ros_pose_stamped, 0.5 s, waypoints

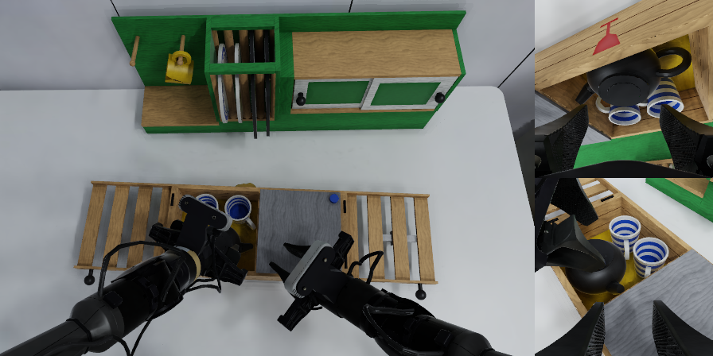R 244 -32 132, 54 64 -55, 76 -65 0, 31. L 286 83 93, 43 -25 -86, 51 86 0, 70. Camera 137 -3 799, 35 -1 -94, -5 -100 0
right_pose: {position: {x: 0.2436, y: -0.0317, z: 0.1324}, orientation: {x: -0.799, y: -0.369, z: -0.431, w: 0.201}}
right_gripper: {position: 0.0312}
left_pose: {position: {x: 0.2865, y: 0.0829, z: 0.0932}, orientation: {x: 0.255, y: 0.931, z: -0.068, w: 0.252}}
left_gripper: {position: 0.0702}

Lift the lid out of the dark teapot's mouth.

right_gripper: {position: 0.0305}
left_pose: {position: {x: 0.2878, y: 0.0837, z: 0.0718}, orientation: {x: 0.250, y: 0.933, z: -0.068, w: 0.248}}
left_gripper: {position: 0.0674}
